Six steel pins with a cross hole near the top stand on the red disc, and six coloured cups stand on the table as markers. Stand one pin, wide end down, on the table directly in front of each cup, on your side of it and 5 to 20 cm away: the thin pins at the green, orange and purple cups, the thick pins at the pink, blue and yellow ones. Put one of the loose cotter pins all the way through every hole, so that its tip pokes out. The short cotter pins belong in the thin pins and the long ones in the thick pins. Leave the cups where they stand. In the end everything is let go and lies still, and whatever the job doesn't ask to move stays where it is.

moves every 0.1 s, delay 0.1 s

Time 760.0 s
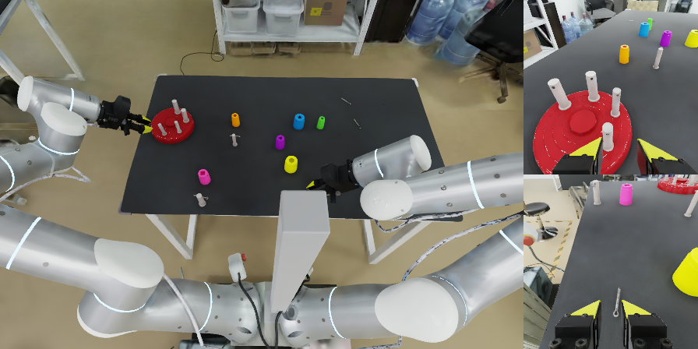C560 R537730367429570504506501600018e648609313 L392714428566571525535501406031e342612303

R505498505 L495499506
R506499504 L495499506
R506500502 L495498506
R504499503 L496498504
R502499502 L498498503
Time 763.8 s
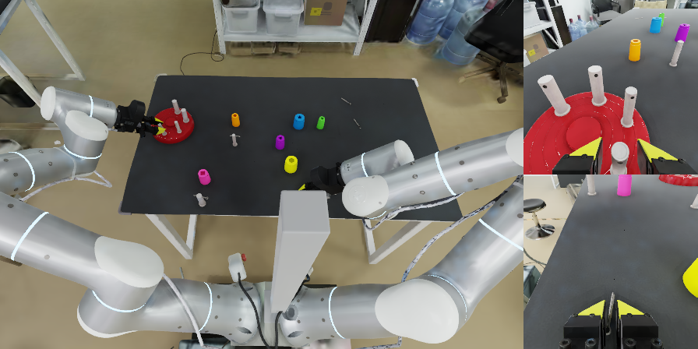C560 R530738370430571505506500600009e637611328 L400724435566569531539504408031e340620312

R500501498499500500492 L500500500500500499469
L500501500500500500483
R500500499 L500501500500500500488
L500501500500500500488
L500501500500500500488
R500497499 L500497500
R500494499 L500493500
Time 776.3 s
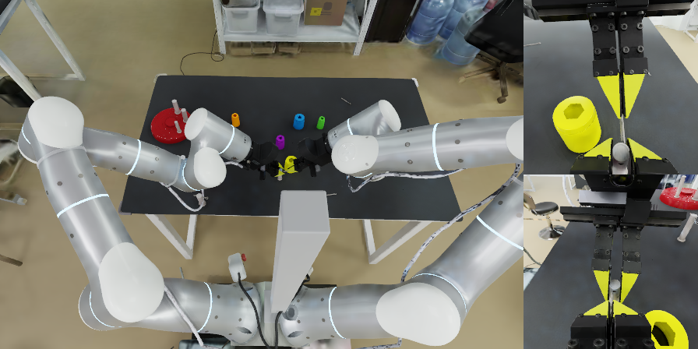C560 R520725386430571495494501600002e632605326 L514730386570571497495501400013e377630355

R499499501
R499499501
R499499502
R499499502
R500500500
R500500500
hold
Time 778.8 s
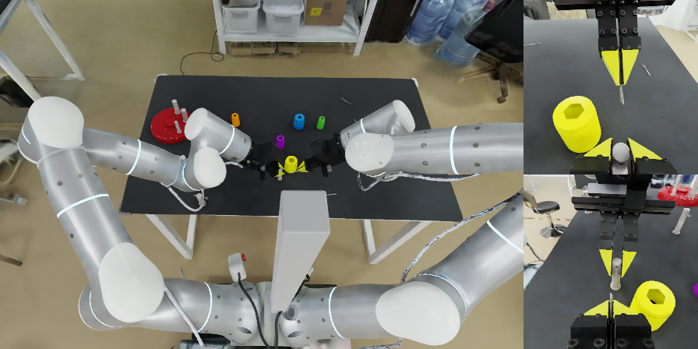C560 R530724385430571495494500600002e638605320 L514730386570571497495501400013e377630355

R507502499
R507502498
R506501499
R503501499
hold
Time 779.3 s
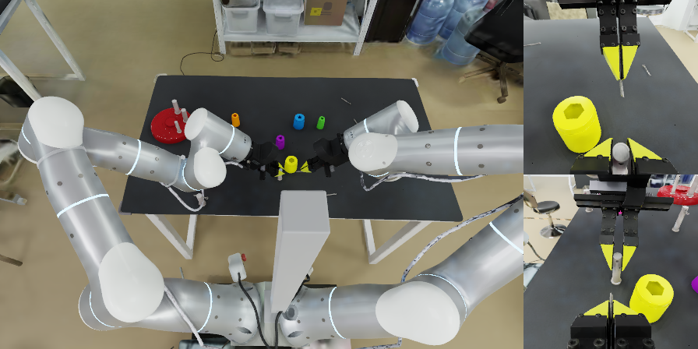C560 R532724385430571495494500600002e640605319 L514730386570571497495501400013e377630355

R500501499
R499501499
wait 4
R492501500
R486501501
R484500500
R485499500
R488499501
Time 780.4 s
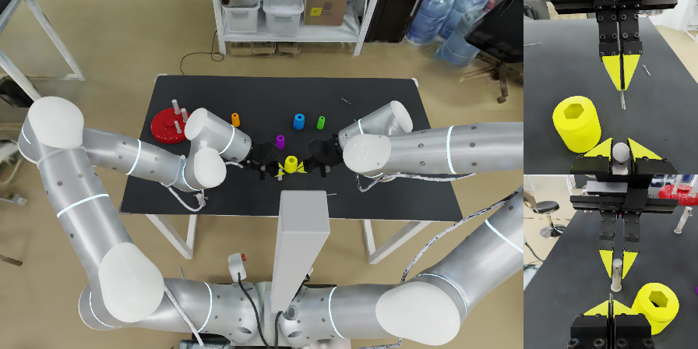C560 R528725385430571495494501600001e637605321 L514730386570571497495501400013e377630355

R490499501
R491499501
R492499501
R492499501
R493499501
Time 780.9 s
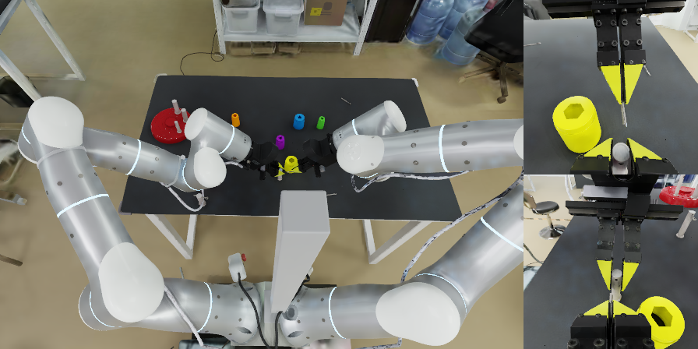C560 R524725385430571495494501600001e634605324 L514730386570571497495501400013e377630355

R494499501
R496499501
R498499501
R499499501
hold
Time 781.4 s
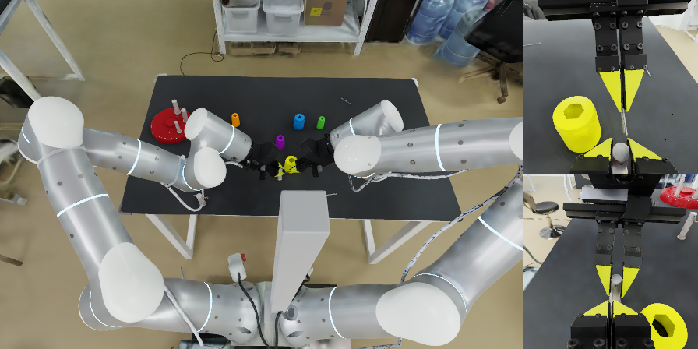C560 R522725385430571495494501600001e633605325 L514730386570571497495501400013e377630355

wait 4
R499499502
R499499503
R499499502
R498500500
R497500499
R497500499
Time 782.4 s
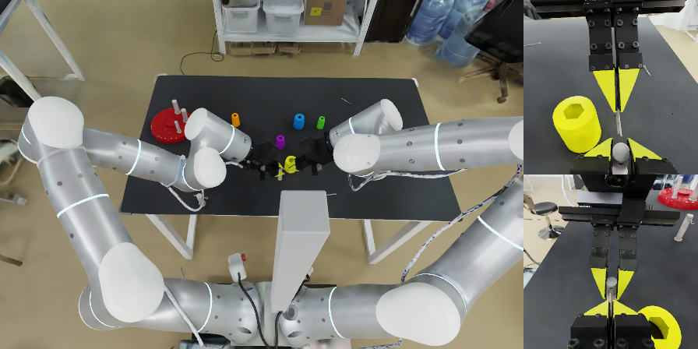C560 R522724386430571495494500600001e632605325 L514730386570571497495501400013e377630355

R498500500
R498500500
hold
R498500500
hold
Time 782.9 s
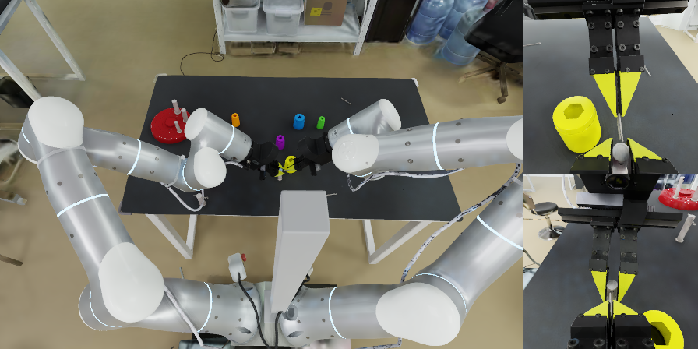C560 R521724386430571495494500600001e632605326 L514730386570571497495501400013e377630355

R498500500
hold
R499501500
R500501499
hold
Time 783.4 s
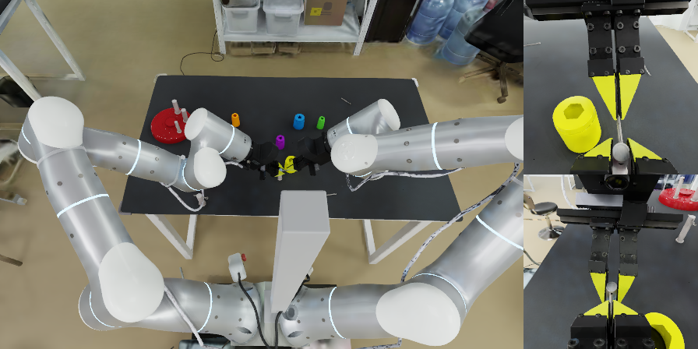C560 R520724387430571495494500600001e631605326 L514730386570571497495501400013e377630355

R500500498
R500499498
R500499499
R500499501
R500500501
R500501501
hold
R500501499
R499501499
hold
R498501499
R498500499
R496500499500504500500
R495500498500508500500
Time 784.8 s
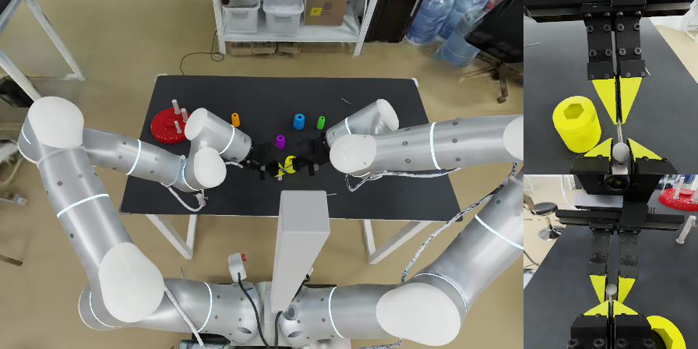C560 R519724387429571496495501600001e630604327 L514730386570571497495501400013e377630355

R494501496500507500500
R493501496500505499500
R495501497
R494501497
R495501499
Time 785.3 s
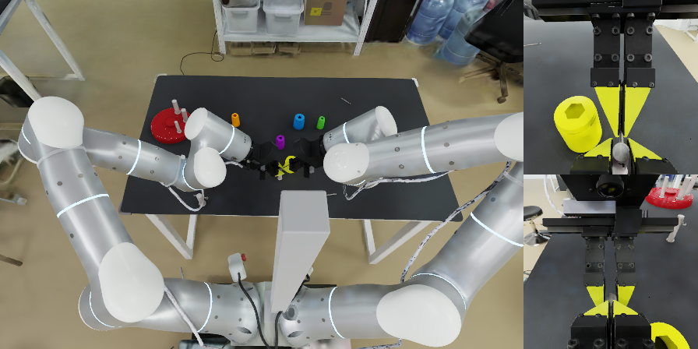C560 R516724386430571503505501600001e626603328 L514730386570571497495501400013e377630355

R495501499
R497501499
hold
hold
hold
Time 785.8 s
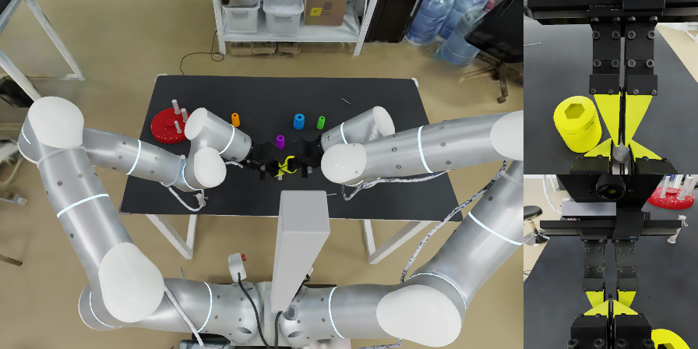C560 R515724386430571503505501600001e624602328 L514730386570571497495501400013e377630355

R500500499500500500518 L501500499500500500518
R500500499500500500518 L501500499500500500518
R500500500500500500512 L501500499500500500514
hold
hold
hold
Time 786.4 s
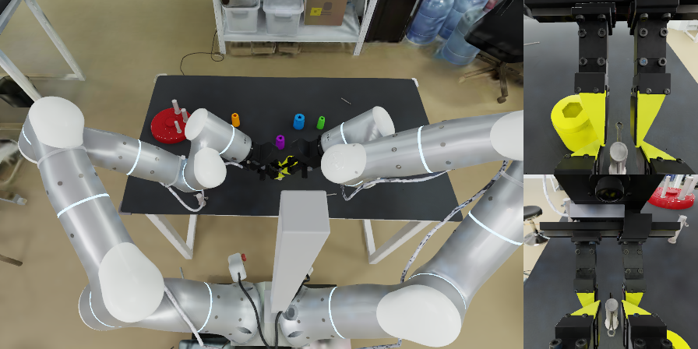C560 R515724386430571503505501600018e625602328 L514730385570571497495500400029e377630354

hold
R506492503 L493489501500500499507
R511485505500501500500 L487479501500500499507
R517486515501504501500 L477473509500498500500
R521492521501505500500 L473471514501497500500
R522498523500506500500 L472473516501496500500
R523500527500507500500 L471476517501496500500
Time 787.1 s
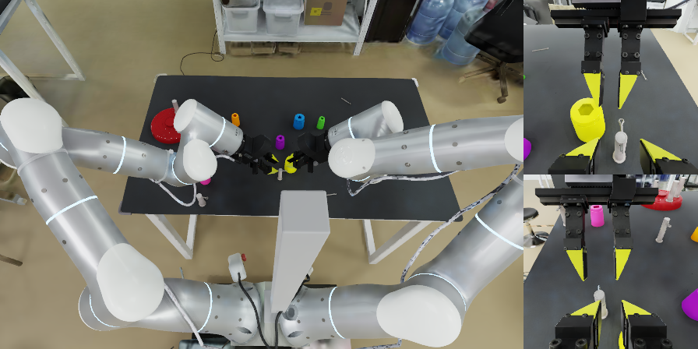C560 R521720391430571506509501600018e628601324 L507721387570571497496500400035e370624347

R524502528500507500500 L470478519501495500500
R525503529500507500500 L468478522501494500500
R518502521500505500500 L476484516501496500500
R518502521500505500500 L475487517501496500500
R520503524500505500500 L471488518500496500500
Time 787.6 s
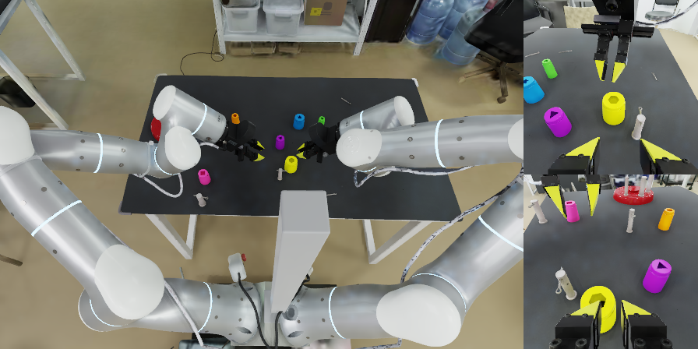C560 R530721401431571512518501598018e631602324 L495712395570571502503500400035e362617337

R525503529500506500500 L465487523501494500500
R519502522501505500500 L474489520501495500500
R519502522501505500500 L474494519501496500500
R520503523500505500500 L470496521501495500500
R524504528500507500500 L462497526500493500500
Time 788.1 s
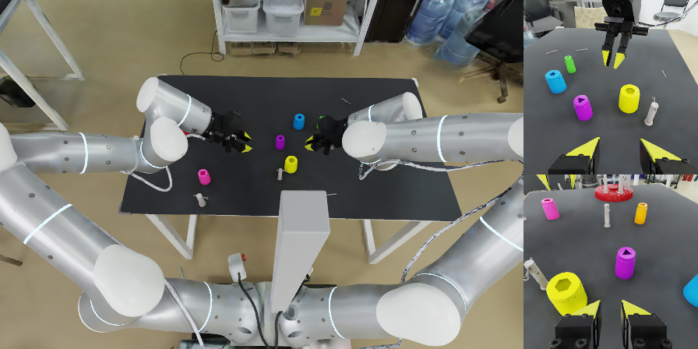C560 R539722411432571518526500596018e633604324 L484708402570571506508500400035e357615330

R518503521500505500500 L472498519500495500500
R518503521500505500500 L472499520501496500500
R520503524500505500500 L470501520501496500500
R524504528500507500500 L462501525500493500500
R519504520500505500500 L471501519500495500500
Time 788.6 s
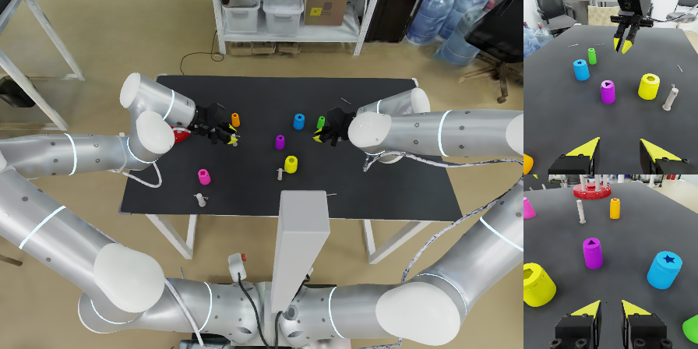C560 R548723422433571524535500594018e634606326 L471708411570571511516500401035e353615326

R518504520500505499500 L472501519500496500500
R520503523500505499500 L469501520500495500500
R524504527500506500500e504508505 L462501525501494500500
R519503521500505500500 L471501519501495501500
R519504520500505500500 L472501518500495501500
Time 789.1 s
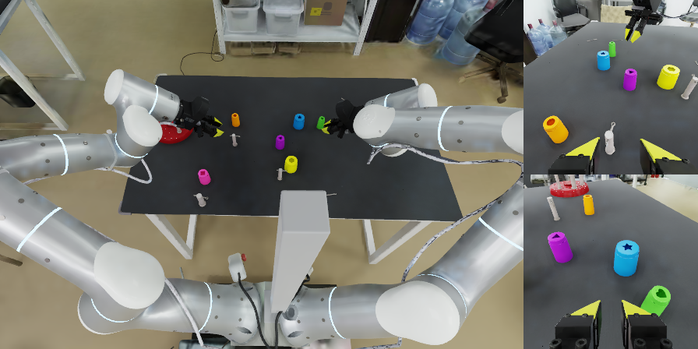C560 R557724432436571530543500590018e635608328 L458709420569571516523500403035e351615323

R519503523500505500500 L469501520500495500500
R524504528500506500500 L461502524500494500500
R519504520500505500500 L470502519501495500500
R518504520500505500500 L471501518501495500500
R520504523500506500500 L469501519500495500500
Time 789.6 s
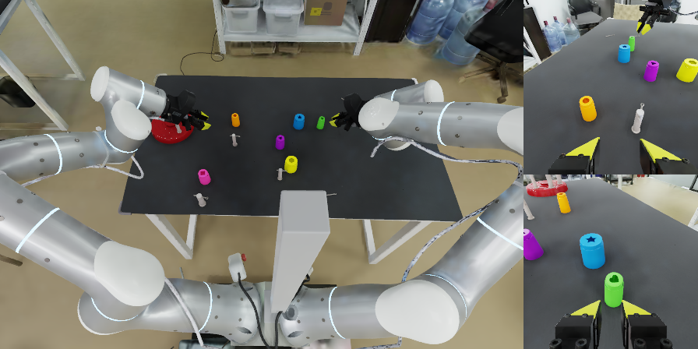C560 R566725441438571535550500587018e635611330 L446710428568571521529500404035e349616321

R524504528500507500500 L462501524500494501500
R519504520500505499500 L470501519501496501500
R519504520500504499500 L470501518501496500500
R520503523500505500500 L468502519500495500500
R524503527500507500500 L462502523500494500500
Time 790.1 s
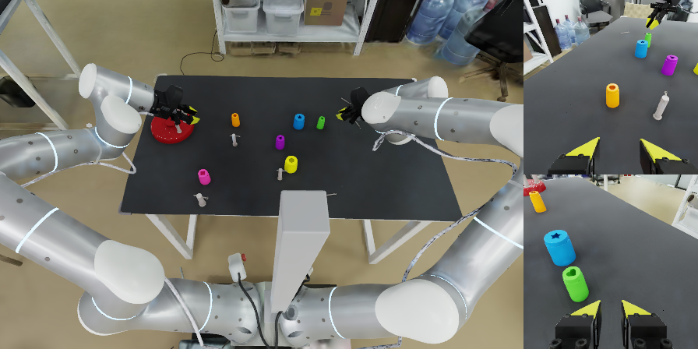C560 R574726451442571540557500582018e635614333 L434711437566571525535500406035e348617321

R519504520500505500500 L471502518500495500500
R517504519500504500500 L471503517500495500500
R519504521500505500500 L470503519500495500500
R522503525500506499500 L463504522500495501500
R516503517500504499500 L473503516500496501500
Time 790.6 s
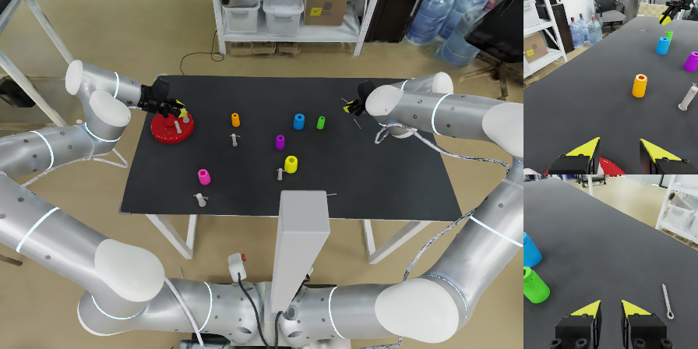C560 R583727461445570545564501576018e634617337 L421712446564571530542500409035e347619321

R515503516500503499500e501509506 L473503516500496500500
R516504517500504500500 L474503516500496500500e495509503
R517504517500504500500 L471503517500496500500
R511503511 L481501512
R508502509500502500500 L485500510501497500500
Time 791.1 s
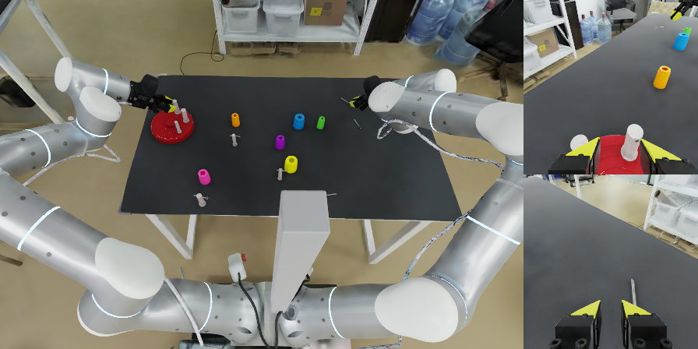C560 R591729469449571549569500572018e634620339 L410713453562571533547500412035e345622323

R508502509 L486500509
R509502509500502500500 L486501508500498500500
R508501508 L486501508
R506501506500502500500 L489501506
R505502503 L491501504
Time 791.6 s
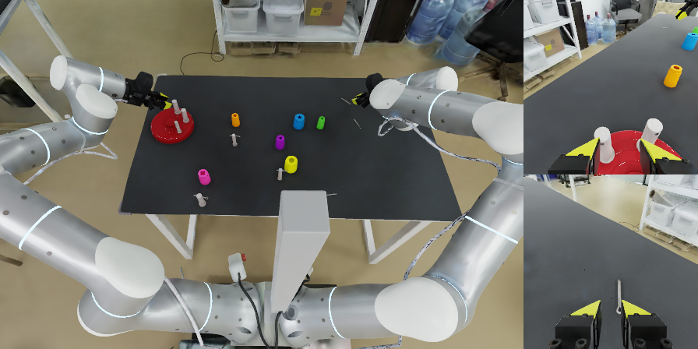C560 R594729473450571550571500570018e633622341 L405713457561571535549500413035e345623324

R504502503 L492501503500498500500
R504501504 L493501503
R505501504 L493502503
R504501503500501500500 L492502504
R504501504 L491502504
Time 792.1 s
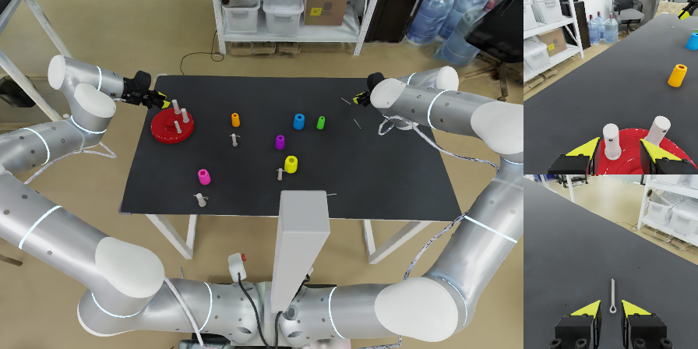C560 R595729474451571551572500570018e633623341 L403713458561571536551500414035e345623324

R503501503 L492501503
R503501502 L495501501
R502501500 L496501501
L497501500
L497501500
L497501500
L497501500
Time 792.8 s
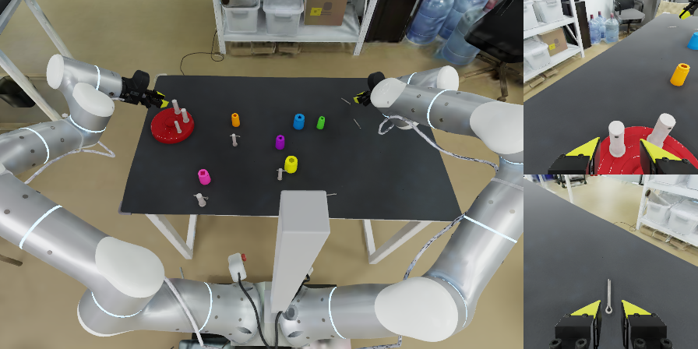C560 R596729475451571551572500569018e633623342 L402713459561571536551500414035e345624324

L498500501
hold
hold
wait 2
R496505504 L507508504499499501500
R492510507 L514515508497499501500
